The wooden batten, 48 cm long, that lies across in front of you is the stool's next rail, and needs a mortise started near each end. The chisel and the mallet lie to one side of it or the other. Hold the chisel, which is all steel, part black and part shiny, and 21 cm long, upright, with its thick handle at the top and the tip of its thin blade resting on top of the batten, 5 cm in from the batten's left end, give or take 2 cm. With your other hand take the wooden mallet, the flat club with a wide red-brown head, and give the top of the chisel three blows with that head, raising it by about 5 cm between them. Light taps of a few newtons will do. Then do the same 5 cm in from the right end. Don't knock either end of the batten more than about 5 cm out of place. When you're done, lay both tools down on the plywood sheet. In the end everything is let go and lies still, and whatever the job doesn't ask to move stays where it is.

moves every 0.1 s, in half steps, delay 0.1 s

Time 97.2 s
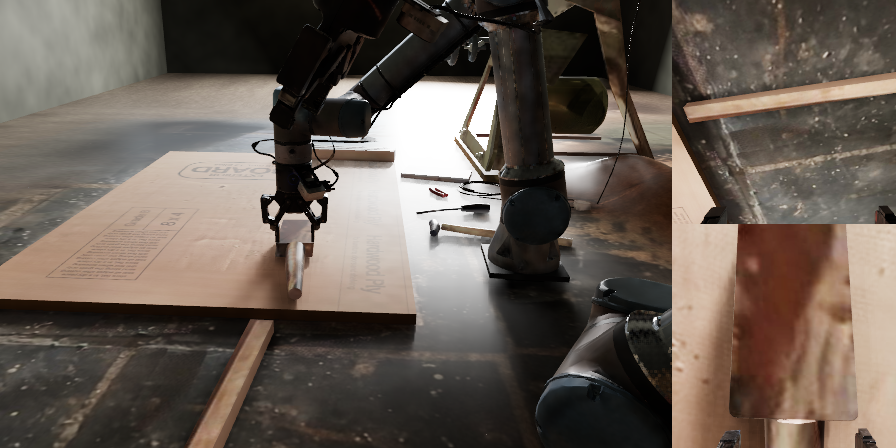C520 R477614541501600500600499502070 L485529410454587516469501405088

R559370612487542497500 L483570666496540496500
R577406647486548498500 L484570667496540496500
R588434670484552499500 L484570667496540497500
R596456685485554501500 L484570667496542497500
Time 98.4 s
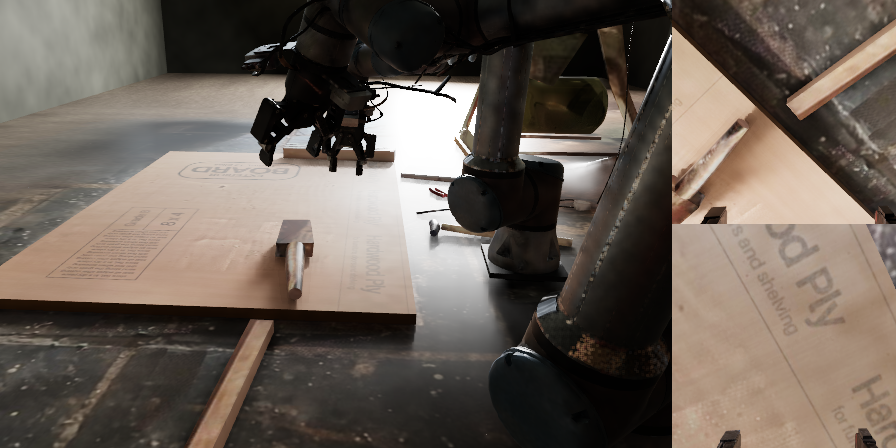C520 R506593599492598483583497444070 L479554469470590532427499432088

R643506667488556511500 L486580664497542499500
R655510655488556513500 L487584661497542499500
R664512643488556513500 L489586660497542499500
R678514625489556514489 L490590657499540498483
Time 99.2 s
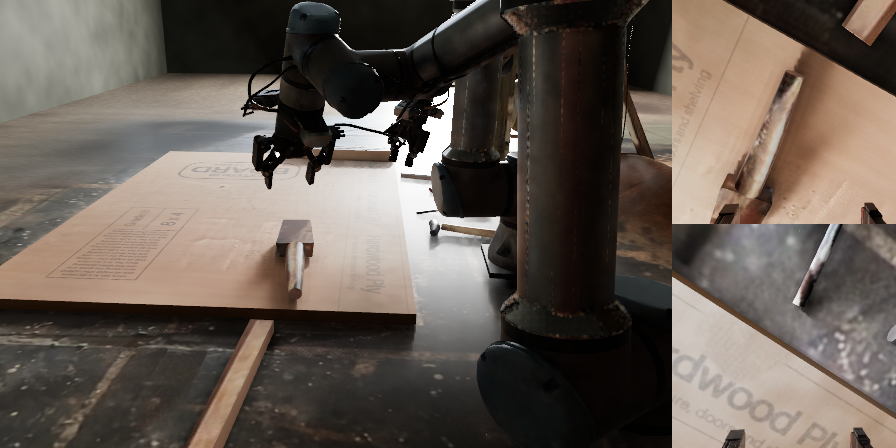C520 R544596634473595482549498413062 L476575507483591538408499461073

R711532546496558518500 L498612642500542500500
R710544539497558517500 L502620636500542500500
R708556534499558516500 L505626630500540500500
R683572526501554515500 L508622613500538500500
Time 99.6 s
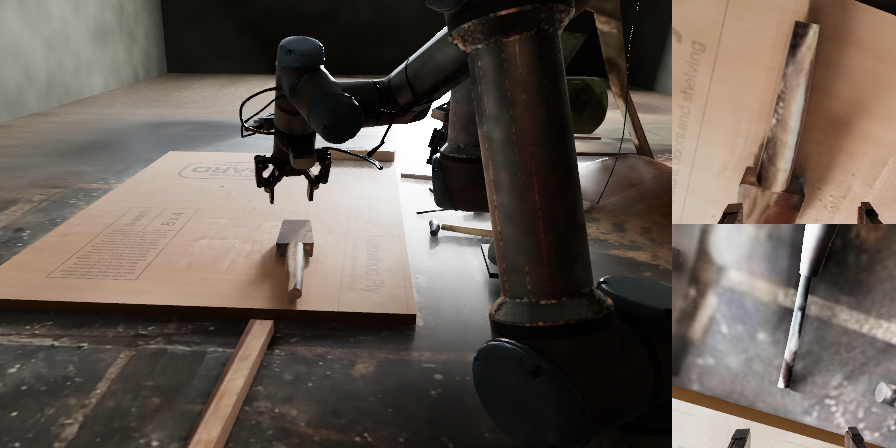C520 R570600641463592488526498404060 L476588524490591540403500477071

R659584518502550513500 L508618599499534498500
R619584509501540511500 L508600579499528498500
R587580503502534508500 L507582563500524500500
R554558500501522506500 L506556542500516500500
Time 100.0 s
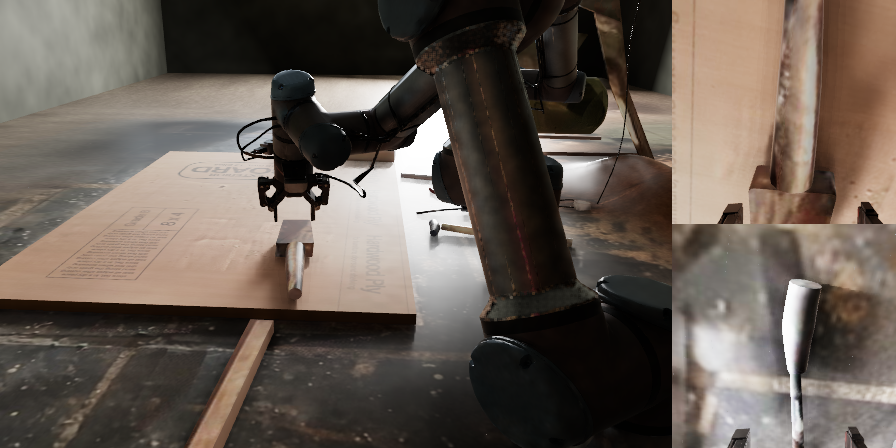C520 R589610644456590497506500400060 L476602536497591541400500491071

R533538499502514504500 L503536528500510500500
R517522498501508502500 L501520515
R509510500 L500510509
R504504500 L500504504
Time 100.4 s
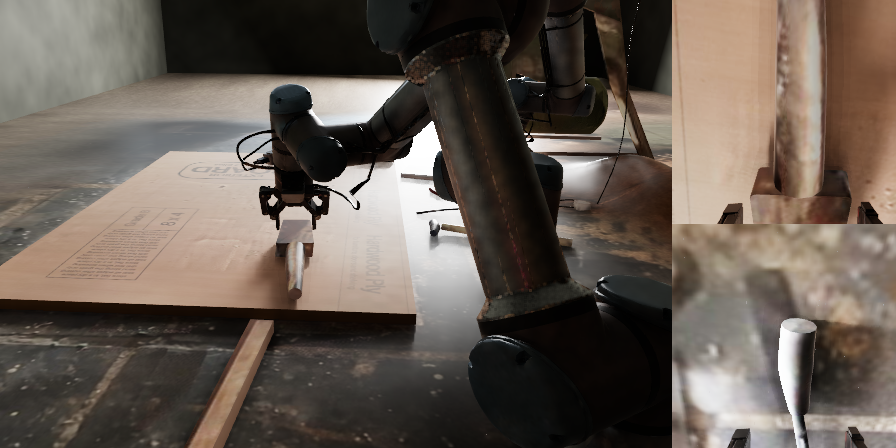C520 R594616644455589501499500400060 L477607540499591541400500497071

L500502504
hold
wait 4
R508510498499500489500 L499514494485500501500
R517520498499500480500 L497526490470500499500
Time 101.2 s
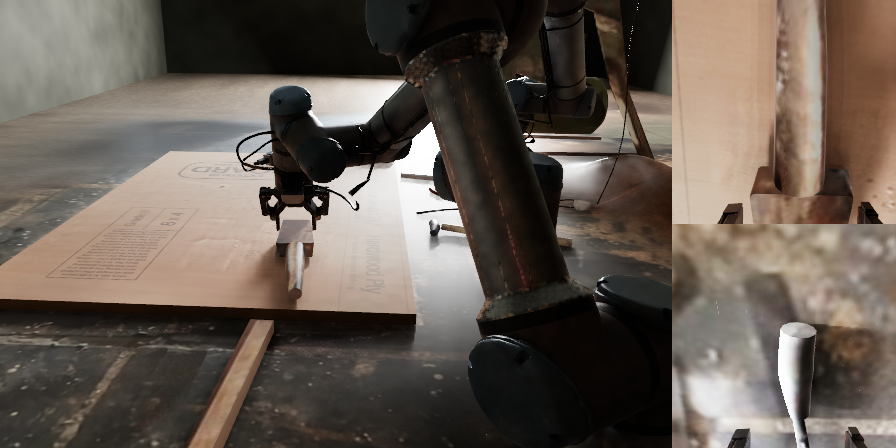C520 R595616644455589501498500400060 L477608541499591541400500497071

R526538498498500465500 L495546487450500498500
R530550498498500456500 L496560484435500499500
R524562499498502456500 L496570488432500499500
R513570500499502462500 L498578492435500499500
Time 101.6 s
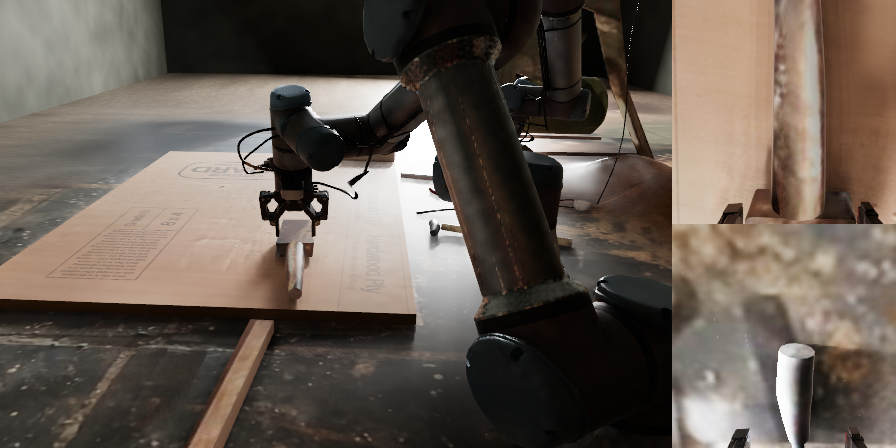C520 R598620644466594501497500400060 L477613540500597524400500497071

R503566501500500473500 L499574498453500499500
R496560500500500482500 L499570503469500500500
R494548501500500491500 L501556506482500500500
R494536501 L499542507491500500500
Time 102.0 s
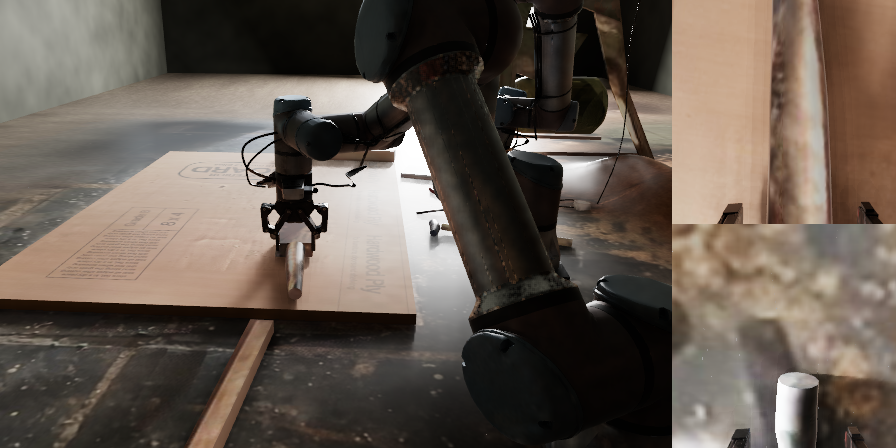C520 R599628644478598501497500400060 L476622540500600503400500497071

R496524500 L500528504
R497514499 L499516503
R497508499500500500460 L500508500500500500460
R497504499500498500460 L500504500500500500460
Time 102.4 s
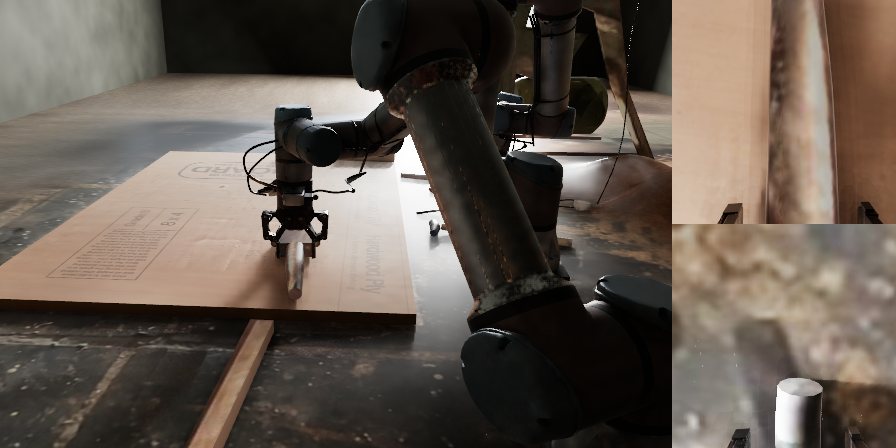C520 R598631644479598501496500400060 L477626540500600500400500497071

R497504499500498500460 L500502500500500500460
R500502500
R500502500500498500460 L499502498500500500460
R500502500500500500463 L499502498500500500460
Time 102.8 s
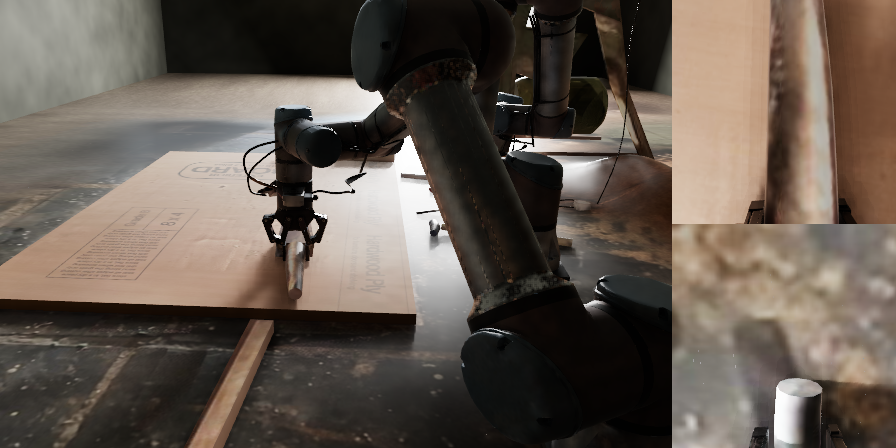C520 R598631644479598501497500400033 L476626541500600500400500497044

R500502500500500500472 L499502498500500500460
R500502500500500500472 L499502498500500500460
R496474500500500500472 L500484496
R493448499 L499468494
R481396494503492496490 L499434489
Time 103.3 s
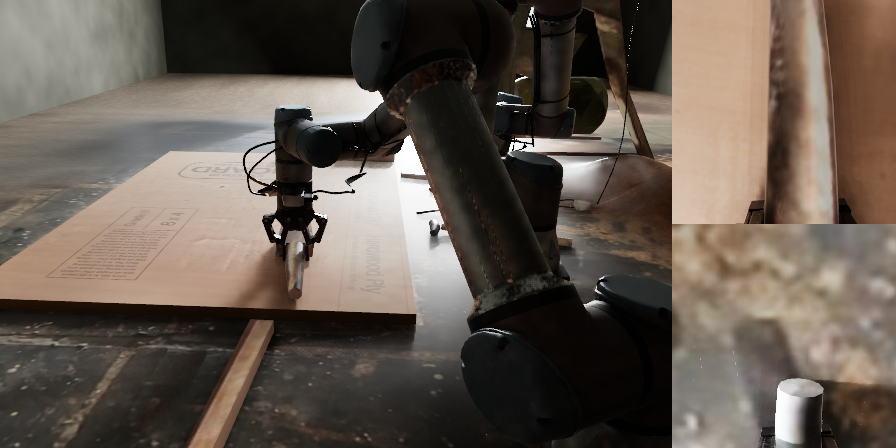C520 R598631644479598501497500400028 L476626541500600500400500498044

R470352490504484496490 L498400487
R434322471512462489490 L496368479
R400304452519442484490 L496348471
R357314429525426478490 L494338452
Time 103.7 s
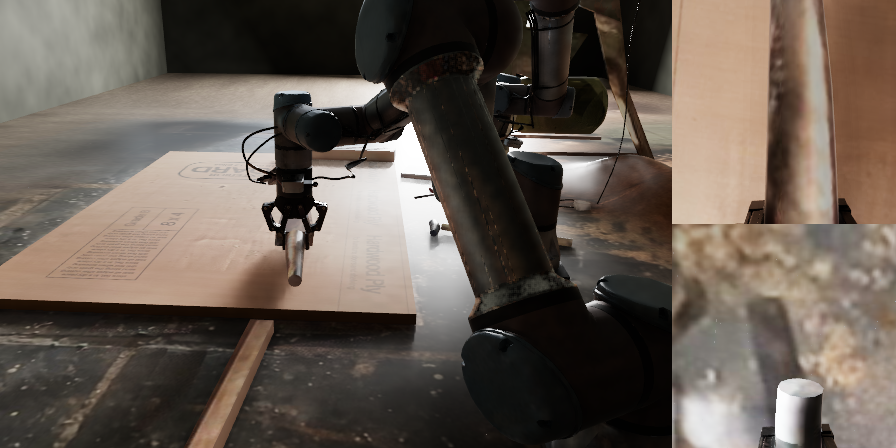C520 R594615642481598502503502400028 L476617539500600500400500498044

R325330411529414477490 L493336437501498502490
R299358395533410477490 L492342417501496502490
R284382383534408478490 L492348401
R273406375537408479490 L492364383500494500490
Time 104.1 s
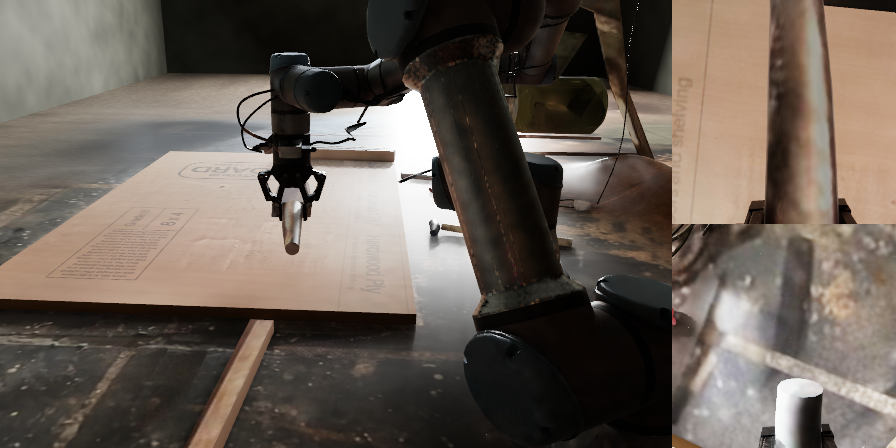C520 R575594633489599508536512408028 L476598532500600500400500497044

R266426370537408481490 L492374369500494500490
R265438363538408483490 L491388359500492500490
R265444359540410486490 L491398350502492499490
R271450345539410489490 L490410344502492499490
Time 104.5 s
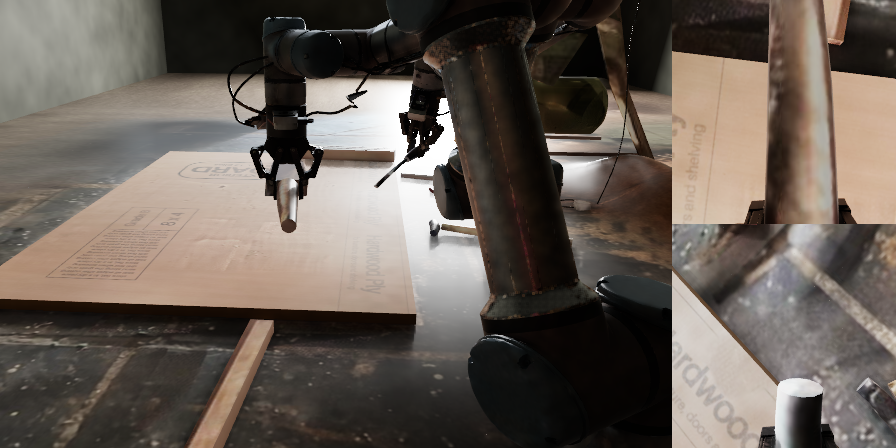C520 R547584618492598519569520431028 L475583517500600500400500495044

R277452333540412491490 L492420338502494499490
R289456318541412493490 L492428334500494500490
R297460307543414496490 L491436332500494500490
R311464291542414499490 L492440329500494500490
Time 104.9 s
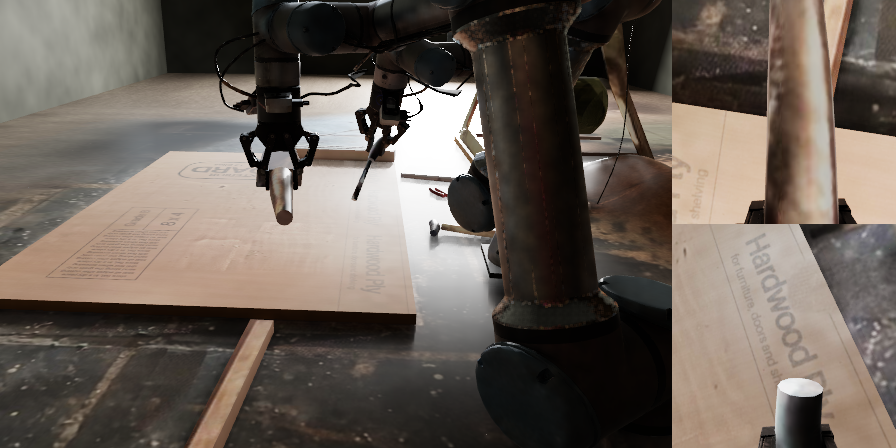C520 R520579599487594531590525465028 L473573499500600500400500492044

R324468280541416502490 L492442329500494500490
R340474267540416504490 L491444327500492500490
R352478256541416506490 L491444327500492500490
R370482247540418509490 L491446327500492500490
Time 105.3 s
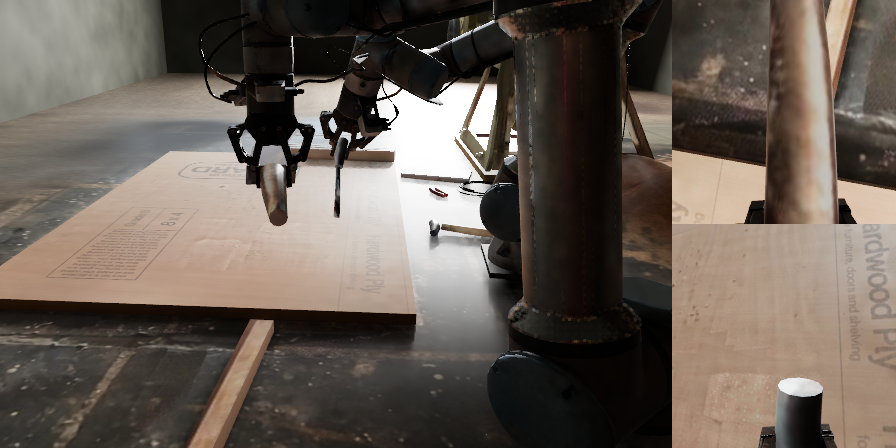C520 R498576574474588540596527503028 L472566478500600500401500489044

R382486239541418511490 L491446327500494500490
R392488234540420513490 L491448327501494502490
R398490231539420516490 L491450327501494502490
R403492229537422520490 L490454326501494502490
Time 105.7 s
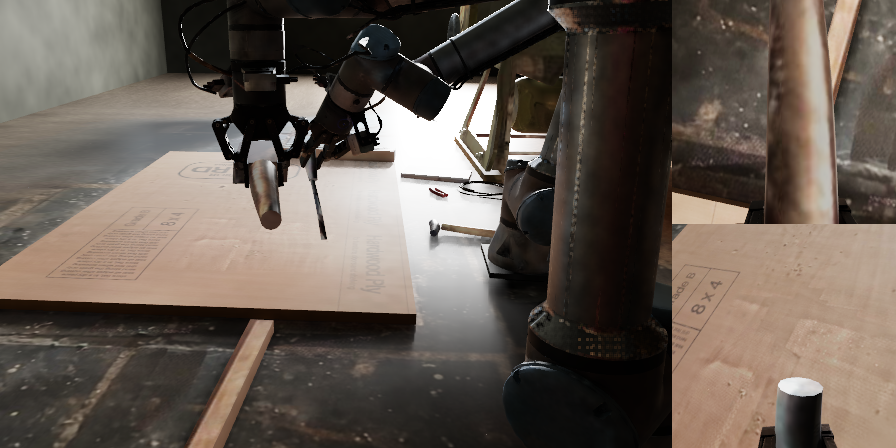C520 R483574543457580542588527539028 L471560458500600500401500486044

R408492226535422520490 L490456326500492500490
R415494225534424523490 L489460324500492500490
R420494222532424524490 L491462323500492500490
R428496220531426527490 L488468322500494500490
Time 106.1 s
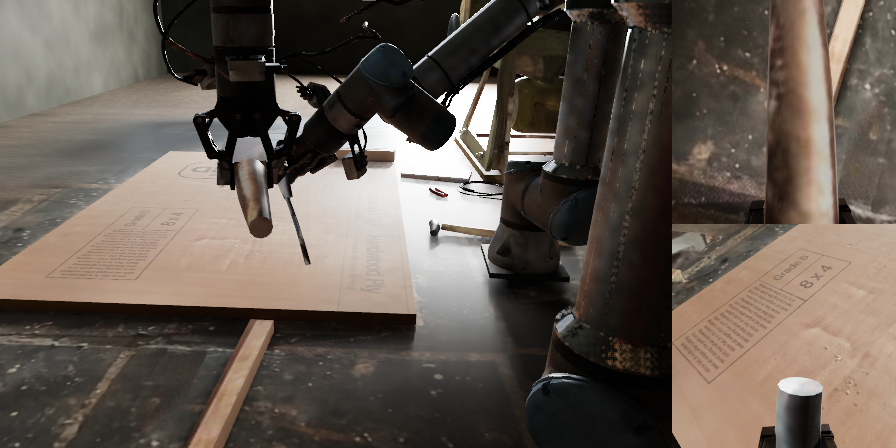C520 R471573511438569536568525569028 L469554437500600500401500483044

R435496217528428528490 L488470322500494500490
R443498215526428529490 L488476322500494500490
R449498214524430530490 L488480322500494500490
R458500214521430532490 L488484322500494500490
